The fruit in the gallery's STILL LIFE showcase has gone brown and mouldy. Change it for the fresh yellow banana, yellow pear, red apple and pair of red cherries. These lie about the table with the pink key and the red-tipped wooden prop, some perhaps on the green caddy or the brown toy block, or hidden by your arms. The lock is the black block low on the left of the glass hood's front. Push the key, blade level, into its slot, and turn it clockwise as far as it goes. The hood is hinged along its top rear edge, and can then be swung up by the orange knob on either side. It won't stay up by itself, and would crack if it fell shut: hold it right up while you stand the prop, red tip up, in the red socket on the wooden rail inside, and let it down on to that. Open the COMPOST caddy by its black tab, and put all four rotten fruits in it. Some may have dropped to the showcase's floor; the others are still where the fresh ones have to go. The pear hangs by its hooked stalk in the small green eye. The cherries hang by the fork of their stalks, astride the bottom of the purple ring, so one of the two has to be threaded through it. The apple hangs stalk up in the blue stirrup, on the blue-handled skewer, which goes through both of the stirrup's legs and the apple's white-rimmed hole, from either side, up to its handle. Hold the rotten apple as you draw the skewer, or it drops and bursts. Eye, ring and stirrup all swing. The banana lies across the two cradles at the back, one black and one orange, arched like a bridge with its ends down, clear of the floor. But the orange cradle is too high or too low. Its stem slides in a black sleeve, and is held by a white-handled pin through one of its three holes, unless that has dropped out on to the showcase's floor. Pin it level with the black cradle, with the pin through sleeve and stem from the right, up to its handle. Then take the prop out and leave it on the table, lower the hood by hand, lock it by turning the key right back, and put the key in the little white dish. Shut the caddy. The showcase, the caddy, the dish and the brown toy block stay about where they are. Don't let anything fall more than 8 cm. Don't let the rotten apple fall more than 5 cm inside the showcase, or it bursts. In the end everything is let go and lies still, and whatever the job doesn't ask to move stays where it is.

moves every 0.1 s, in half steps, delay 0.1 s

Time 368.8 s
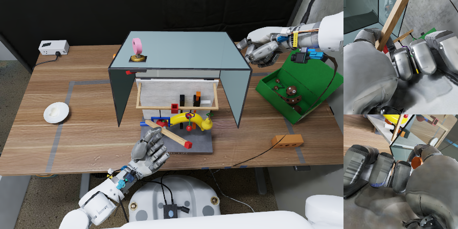C560 R542616357443573462501454411000e628610279 L491647323559424525565564540009e417646197

R505494508 L466540496524504530494
R505494508 L464538495524506530494
R505494508 L462534499524506530494
R505494508 L462534501524506530494
R505494508 L462534505524506532494
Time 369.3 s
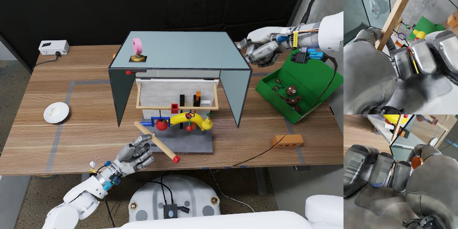C560 R542616357443573462501454411000e628610279 L482655321578438506550568553009e410643201

R505494508 L459532509522508532494
R505494508 L459530509522508532494
R505494508 L459530511524508532494
R505494508 L457528513522510532494
R505494508 L455526515522510534494
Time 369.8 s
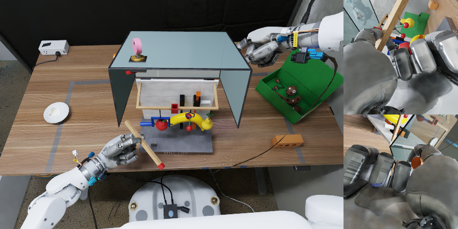C560 R542616357443573462501454411000e628610279 L474662323591459490537568563009e404641207

R505494508 L455524517522508534494
R505494508 L457526515522508532494
R505494508 L457524515520510533494
R505494508 L457522519520510533494
R505494508 L457520519520510533494
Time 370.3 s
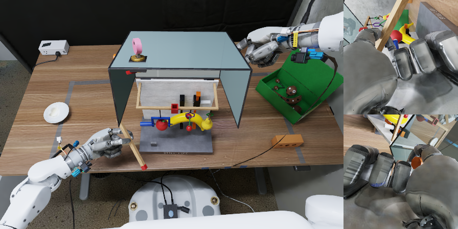C560 R542616357443573462501454411000e628610279 L463669326597493476523564574009e397637216

R505494508 L457520519520510533494
R505494508 L456518521520508535494
R505494508 L456518521520508535494
R505494508 L461518519518510535494
R505494508 L461518519518510535494
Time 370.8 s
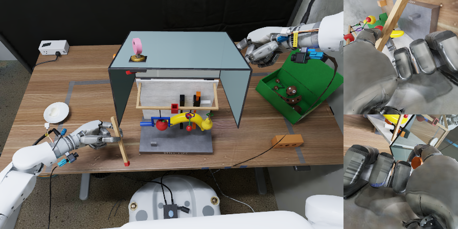C560 R542616357443573462501454411000e628610279 L454674329592523470512557581009e393633222

R505494508 L462516523518508535494e488484521
R505494508 L462516523518508535494e489484519
R505494508 L466514526518508533494
R505494508 L466516526518508535494
R505494508 L470516528516508535494
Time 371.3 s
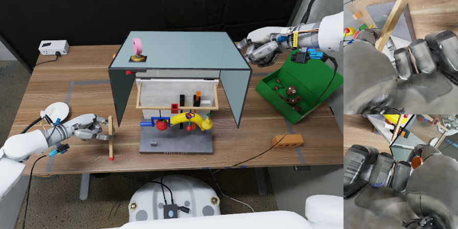C560 R542616357443573462501454411000e628610279 L444680335575558469502545589009e389628228

R505494508 L472516528516508535494
R505494508 L476516530515508537494
R505494508 L478516531513508537494
R505494508 L480518531513508537494
R505494508 L482516535513508537494
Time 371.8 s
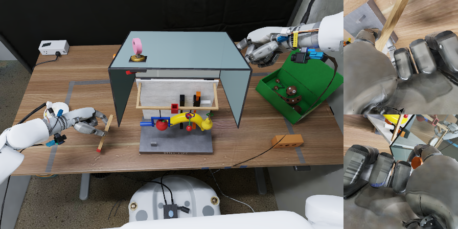C560 R542616357443573462501454411000e628610279 L439685341553580473496534594009e386623232

R505494508 L483516537513508537494e500504524
R505494508 L483514541513508537494e504514526
R505494508 L491512547514508533494
R505494508 L493510548514508535494
R505494508 L488506553515506537494
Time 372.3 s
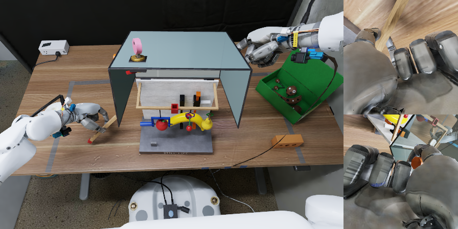C560 R542616357443573462501454411000e628610279 L434693349521595478494524597009e386623239

R505494508 L490504555515506537494e512524535
R505494508 L494506554514506535494e517536537
R505494508 L504506556514506533494
R505494508 L504508556514506535494
R505494508 L504504558514506533494
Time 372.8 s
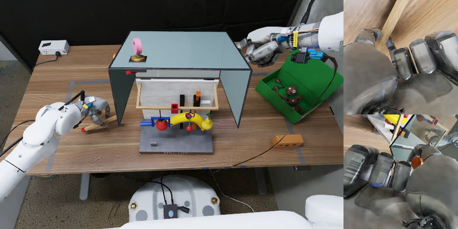C560 R542616357443573462501454411000e628610279 L431699359485598486493513599009e389628248

R505494508 L507492543509504517494
R505494508 L505494536507502515494
R505494508 L495504536508502523494
R505494508 L506512528507502521494
R505494508 L506500525505500510494
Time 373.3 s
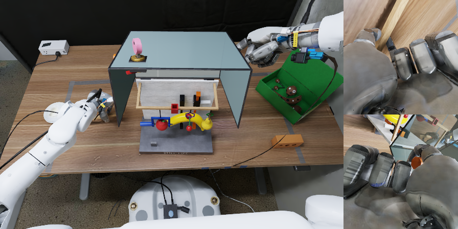C560 R542616357443573462501454411000e628610279 L430702367464593493495505600009e393633255

R505494508 L504498522505500508494
R505494508 L499502520505500512494
R505494508 L503508514503502512494
R505494508 L503506516503502510494
R505494508 L503504518503500510494
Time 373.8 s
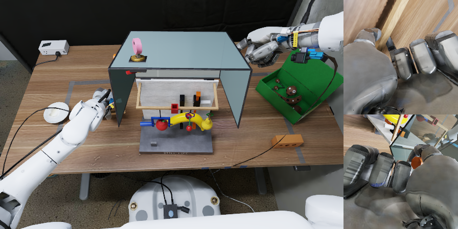C560 R542616357443573462501454411000e628610279 L431704371453588497496501600009e396637259

R505494508 L503504516503500510494
R505494508 L505502512502500506494
R505494508 L501500508
R505494508 L500498506
R505494508
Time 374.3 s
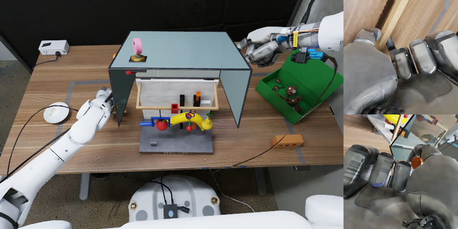C560 R542616357443573462501454411000e628610279 L431704373449586498496500600009e398638262

R505494508
R505494508
R505494508
R505494508
R505494508
R505494508
R505494508
R505494508
R505494508
R505494508
R505494508 L500516500
R505494508 L500528500
R505494508 L502532496
R505494508 L502528496
R505494508 L500526496
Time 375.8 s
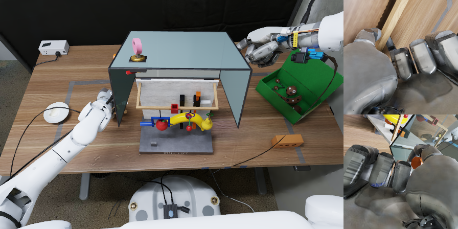C560 R542616357443573462501454411000e628610279 L431709374448586498496499600009e400640262

R505494508 L500522496
R505494508 L500518496
R505494508 L502518496
R505494508 L500520496
R505494508 L502520494
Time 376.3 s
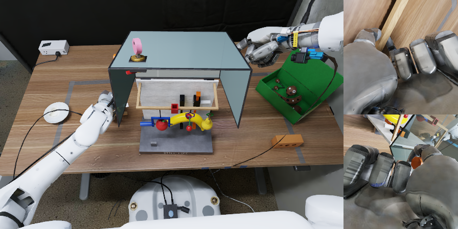C560 R542616357443573462501454411000e628610279 L431713374449586499496499600009e401641262

R505494508 L500512496
R505494508 L502506496
R505494508 L500504496
R505494508 L500504496
R505494508 L500504496
R505494508 L500504498
R505494508
R505494508
R505494508
R505494508
R505494508
R505494508
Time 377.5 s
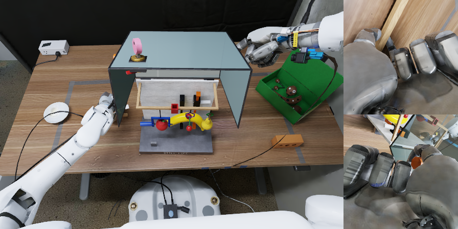C560 R542616357443573462501454411000e628610279 L431714374449586498496500600009e401642262

R505494508
R505494508 L500500500502500500524
R505494508 L500500500502500500524
R505494508 L500500498500500500515
R505494508
R505494508
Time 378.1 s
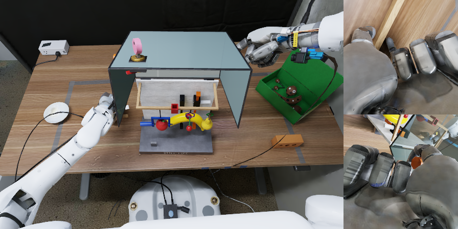C560 R542616357443573462501454411000e628610278 L431714374449586499495499600027e401641261

R505494508
R505494508
R505494508
R505494508
R505494508
R505494508
R505494508
R505494508
R505494508
R505494508
R505494508
R505494508
R505494508
R505494508
R505494508
R506496504 L488478499500500500519
R506498498506502500500 L476458500500500500519
R504502494506502500500 L468444500502502502508
R503504488 L466442496500504502500
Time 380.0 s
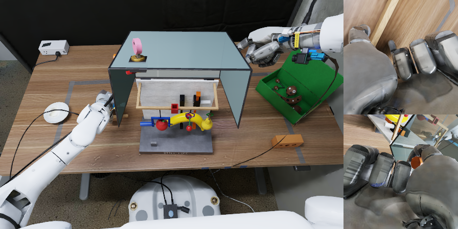C560 R543615357442574465500457410000e628611277 L428707374449586499496499600045e397638260

R501506486 L482452469497516508500
R499508486502500500500 L496460446495526512500
R499506490 L501484452493518508500
R499506488 L497484454495518510500
R499508486502500500500 L506476442495526512500
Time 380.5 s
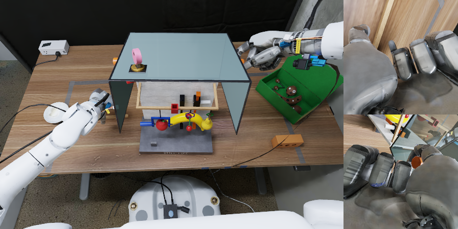C560 R543616354442574466500459409000e629613274 L427699366445584504509502600045e390628255

R501508488 L506480448495522510500
R499508486502500500500 L502482446493522512500
R499510484504500500500 L506478438493528514500e480448469
R499508486 L504480450495522512500e486462471
R499512482502500500500 L500506466494508504500
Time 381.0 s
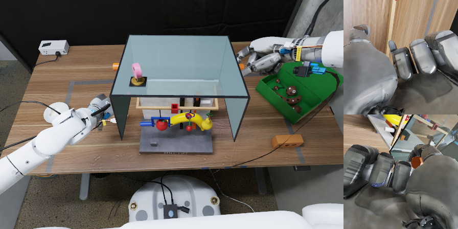C560 R543618351442575468500461408000e629617270 L429690353439578515531506595045e384616249

R500514478504500498500 L502516478494502500500
R500522472506500498500 L498502496
R500526468508500501500 Le509530487
R498530466506498500500 Le511540485
R498532468506498500500e498530450 L507516492
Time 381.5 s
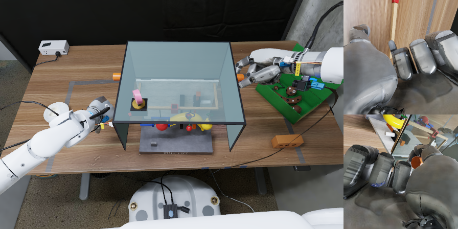C560 R543623344443577472500466406000e628624262 L429691351439578514532508594045e384617246

R500532472506500500500 L505510492
R500534472506500500500 L495492508
R500536476508500501500 L493490508e513536487
R500534478508502501500 L496498502e515540485
R499536480508502501500 L504510494
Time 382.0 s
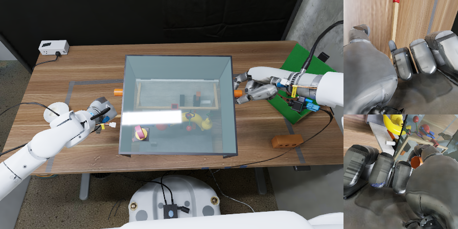C560 R543632338443578476500472404000e626632250 L429691351440579514532508594045e386621245

R499536482508500501500 L500506494
R499536486508500501500 L494494504
R499536488508500501500 L494496504e511526491
R501536490508500501500 L498500500e513530491
R501538492508502501500 L504504496
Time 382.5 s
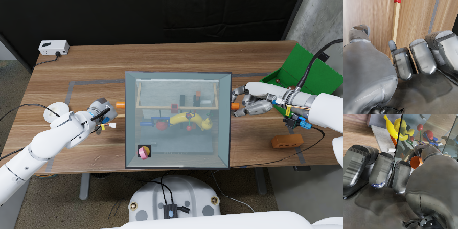C560 R542641334443580481501478402000e622638237 L429692351440579513532509594045e387625244

R500538496508502501500
R500536498508502501500 L498496502
R500536502508500503500 L498496502
R500538504508500503500
R500538506508502501500 Le506516494
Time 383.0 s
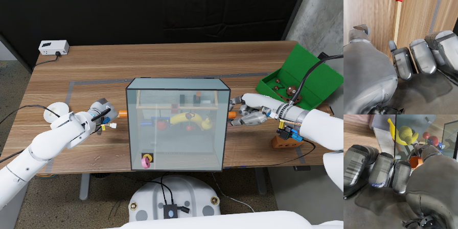C560 R542650334443581486501484401000e619641227 L430692350440579513532509594045e388626243

R500536506508502501500 Le508516497
R499534508508500501500
R499534510506500500500
R499530510506500500500
R499526510
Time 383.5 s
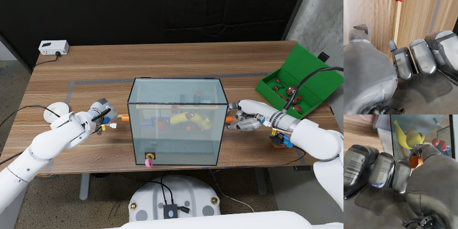C560 R542660336443582492500491400000e616642222 L430692350440579513532509594045e388628243

R499524510504500502500
R499522510506500500500
R499518510
R497516508502500500500
R497514508504498500500
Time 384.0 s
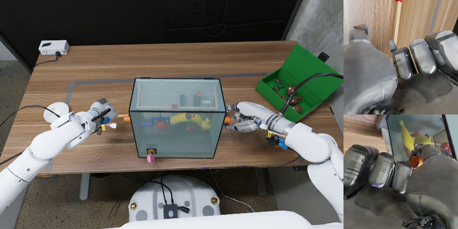C560 R543666339443582496499494400000e615643222 L430692350440579513532509594045e389628242

R495512508
R495512508502498502500
R495512508504498500500
R496508504
R496506502
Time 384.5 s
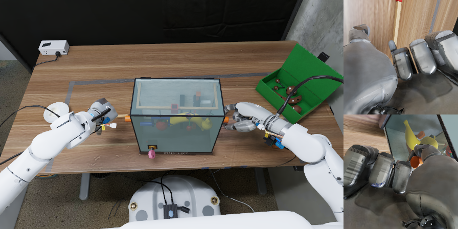C560 R543670342443582498499498400000e614644223 L430692350440579513532509594045e389628242

R496508504
R496508504502498500500
R496508504
R500510504
R500510504502500500500
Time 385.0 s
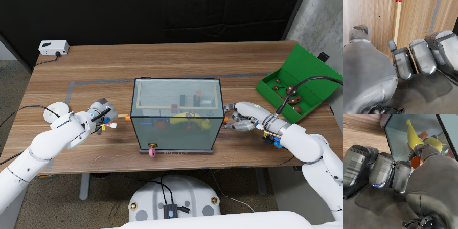C560 R543672343443582499500499400000e614644224 L430692350440579513532509594045e389628242

R498504500
R496502496
R496502496
R496502496
R496502496
R496502498
hold
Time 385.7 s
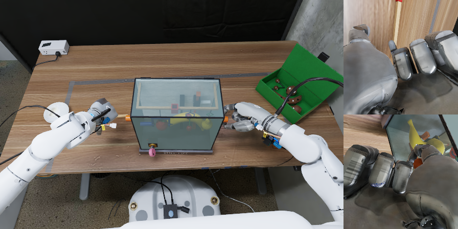C560 R543673344443582500500500400000e614645224 L430692350440579513532509594045e389628242

hold
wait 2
R500500500500498500536
R500500500500498500536
R500500500500500500520
hold
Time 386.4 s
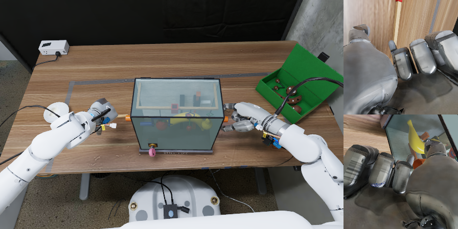C560 R543673344443582500500500400033e614645224 L430692350440579513532509594045e388628242

hold
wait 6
R504474498 L505494484498510504500
R506448498 L508486469496518506500
R526438504500500496500 L511482459493524510500
R544442507503498492500 L507484454493524512500e489476481
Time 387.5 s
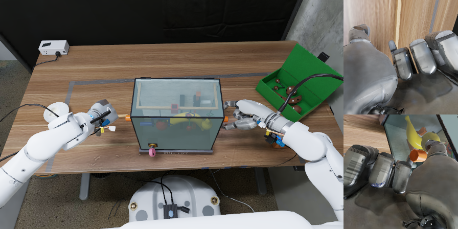C560 R544667343442582499500499400034e615644225 L431690347439577517539511591045e387625241

R551448512505498490500 L509484455493522512500e495490480
R557462522507494484500 L515488455493520508500
R564476533507492480500 L519490457493522508500
R569480539508494478500 L515488459493524512500e501498490
R544486527507496486500 L512494471495516508500e507518492
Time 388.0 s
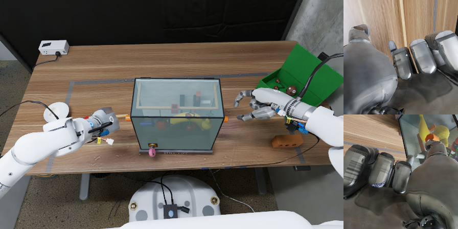C560 R559658348454589500506503400034e621638231 L433685336435571527557522580045e385620238

R542490529507494484500 L520490479498514504500
R552496536508492478500 L522486473497518508500
R561492546510494475500 L522486467495522510500
R561492546508494476500 L520486467495524512500e502506506
R561494546508492476500 L520484467495524512500e503512508
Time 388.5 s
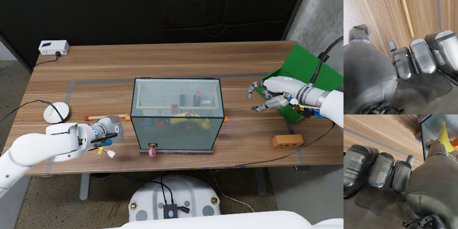C560 R570657355468595503512507401034e626633239 L437682330435568534566528570045e385619238

R559496544510492477500 L526482476497522508500
R557496544510492475500 L526480478497522508500
R559494546508492474500 L524482476497524510500e499498518
R557492546508492476500 L522482477499524512500e503508520
R557492546508494476500 L529482484499522510500
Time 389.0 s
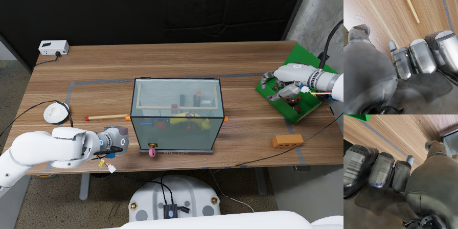C560 R586656367491599509522511403034e630624250 L443679321437563545576538553045e385619242

R559494544508494476500 L533480486497524510500
R557494542510492477500 L527478492499522512500
R559494542510492477500 L524476502503522514500e506502553
R559494544508492474500e499482544 L530478502503524514500e512514559
R557492542508494476500e495494544 L538478507503524508500
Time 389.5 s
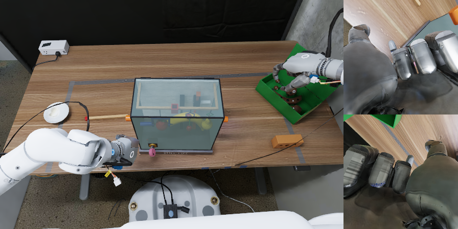C560 R601657377512598516531511406034e632615259 L450679315440560554580549534045e386619252

R555484546510494479500 L537480513505524508500
R557484546510492477500 L537492509503524510500
R557486542508494476500e491496543 L542494505501522508500e516504559
R557486542508494476500e487508545 L541498509503522508500e518498559
R553482548512492479500 L535498518507524511500
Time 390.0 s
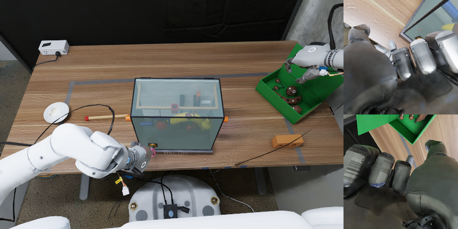C560 R614657385529593522539509408034e631613268 L458680313447556563581556519045e390623264

R553478546511492481500 L537502515505524510500
R555482542509494481500 L544510507503522510500
R557484544508494476500e487492543 L541506511505522512500
R551482542508492478500e487492541 L537500519507520513500
R547478543509492481500 L538498523509520513500
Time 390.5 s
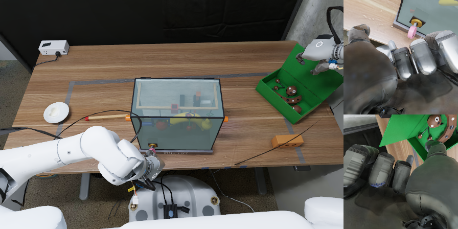C560 R630655396547582531548506412034e628611279 L468685311455550574576565501045e397621281

R555478544510492479500 L541502521511522515500
R551484542508492478500 L541502519509522515500
R547484539506494478500 L541500519511520513500
R544484535505494480500 L539502519511516513500
R538486531505494484500 L535502513509516513500e567450569
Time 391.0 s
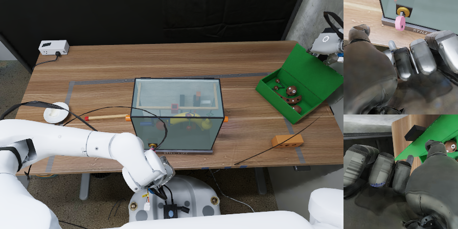C560 R643653405559571539554501416034e626607286 L475689312461543582567574494045e408614297

R532488526505496488500 L531500516509514511500e560456556
R519490519505498492500 L521496514506510506500
R505494510 L519500509506508506500
L518508501505508508500
L520508499505508508500e556470534
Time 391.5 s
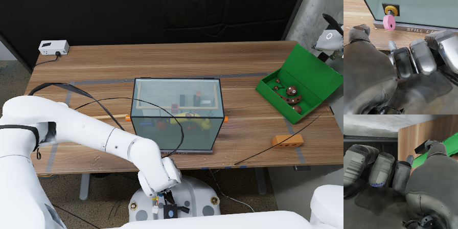C560 R649651409564565542556499417034e625604289 L480691313465535587560579492045e420608308

L520504505506508506500e552468530
L517500509506508506500
L516502505506506506500
L514506499504506506500e551474520
L510504499502506504500e547464519
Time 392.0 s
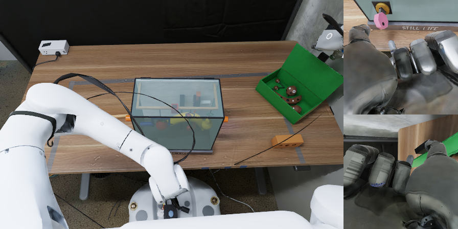C560 R649651409564565542556499417034e625604289 L484694312468531590555583491045e431603314

L508496507504504502500
L503494508
hold
hold
hold
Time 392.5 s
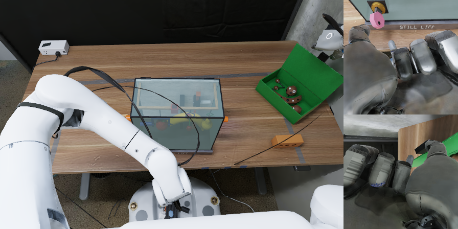C560 R649651409564565542556500417034e625604289 L485694313469529591554584492045e436599316

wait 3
L493508518
L488512533502502502500
L486508533e508464507
L488506527e515456509
L496500532506502500500
L496500532506500500500
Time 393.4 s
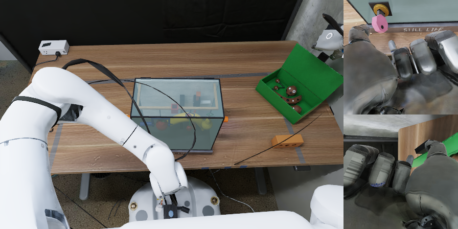C560 R649651409564565542556500417034e625604289 L483696318469528591553585492045e437594316

L495504518e514472505
L495502516e516466505
L498496522
L499498520
L497502516
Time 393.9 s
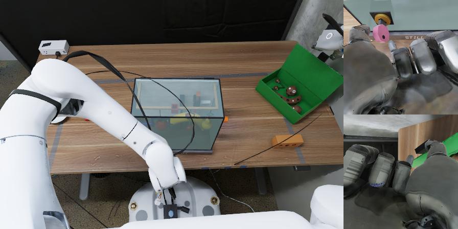C560 R649651409564565542556500417034e625604289 L481697323469527591553585493045e438589317

L497502512e510480503
L497500508e510482503
L502496506
hold
hold
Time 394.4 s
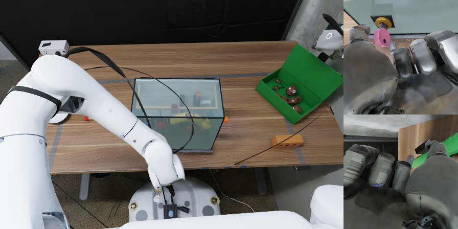C560 R649651409564565542556500417034e625604289 L481698325469527591552585493045e439587317

hold
L502500502500502500460
L500500502500502500460
L500500502502500500474
L500500502502500500474
L500500502500500500474
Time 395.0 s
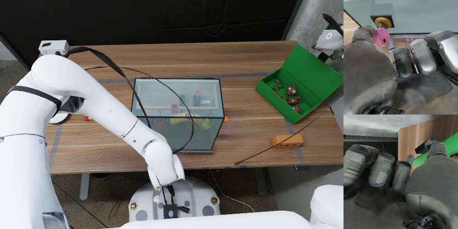C560 R649651409564565542556500417034e625604289 L481698325469527591552585493029e439587317

hold
hold
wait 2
L500498500497498492490
L500498500493498481490
L500496502490496475490
